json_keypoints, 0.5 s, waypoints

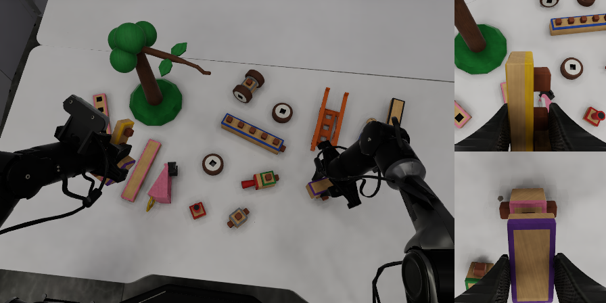R 350 -199 80, -12 23 -96, -87 -49 -1, 31. L 320 211 241, 54 -30 -79, -45 -89 4, 27. Camera 108 -23 870, 34 5 -94, 15 -99 0
{"right": {"points": [365.1, -227.3, 195.8, 372.3, -186.9, 80.2, 328.0, -211.7, 79.9]}, "left": {"points": [255.5, 247.2, 335.5, 309.4, 189.9, 242.0, 330.5, 231.3, 240.3]}}

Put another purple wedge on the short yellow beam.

{"right": {"points": [364.2, -219.6, 185.1, 366.9, -183.7, 69.0, 332.2, -203.2, 68.9]}, "left": {"points": [255.1, 246.3, 335.1, 311.5, 194.2, 241.4, 327.3, 224.9, 240.2]}}
